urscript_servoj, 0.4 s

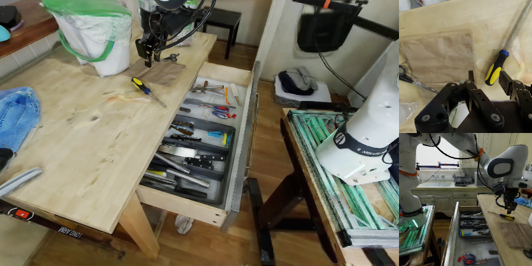R joints -16 23 -6 -103 3 136 3, 644 -252 102, 15 -5 -99, 45 89 2, 47. Camera 498 367 448, -4 -66 -75, -100 -1 6
servoj([-0.2869, 0.4070, -0.0971, -1.7924, 0.0563, 2.3655, 0.0477])
rq_move(121)

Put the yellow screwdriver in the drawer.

servoj([-0.1635, 0.5818, -0.1754, -1.5333, 0.0129, 2.2701, 0.4586])
rq_move(105)
